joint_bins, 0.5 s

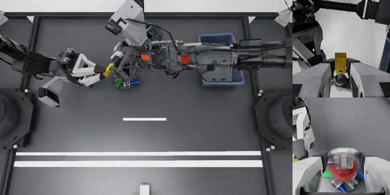R joints -10 14 5 -40 33 53, 151 64 215, 44 62 -65, 82 -58 0, 39. L joints 44 23 59 -125 99 -102, 103 113 175, -21 -95 24, -14 -21 -97, 15. Camera -130 -14 704, 29 1 -96, 0 -100 -1

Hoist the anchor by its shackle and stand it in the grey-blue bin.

128 128 128 128 128 128 0 130 129 122 130 125 124 37
